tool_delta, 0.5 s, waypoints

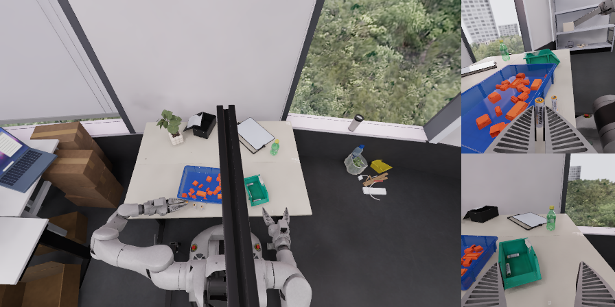R 267 1187 451, 1 37 93, 100 0 -1, 119. L -252 1287 525, 89 35 30, 26 15 -95, 12. Camera 1378, 2 82 57, 100 -2 0

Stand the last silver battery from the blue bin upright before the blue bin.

R500500500500500500499 L454512499512511477488
